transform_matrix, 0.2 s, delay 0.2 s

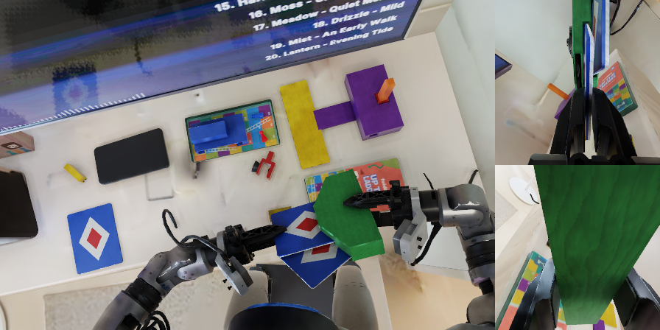R 218 -91 103, -7 97 -24, 60 24 77, 35. L 181 26 93, 30 -95 8, -58 -25 -77, 4. Camera 156 -6 850, 18 12 -98, 3 -99 -12
right matrix: -0.800 0.596 -0.070 0.218 0.090 0.235 0.968 -0.091 0.593 0.768 -0.242 0.103; gripper: 0.035
left matrix: -0.753 -0.584 0.302 0.181 -0.186 -0.251 -0.950 0.026 0.631 -0.772 0.080 0.093; gripper: 0.004

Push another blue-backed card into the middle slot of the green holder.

right matrix: -0.805 0.588 -0.081 0.216 0.070 0.229 0.971 -0.088 0.589 0.776 -0.226 0.104; gripper: 0.000
left matrix: -0.761 -0.585 0.281 0.183 -0.152 -0.261 -0.953 0.017 0.631 -0.768 0.110 0.095; gripper: 0.000
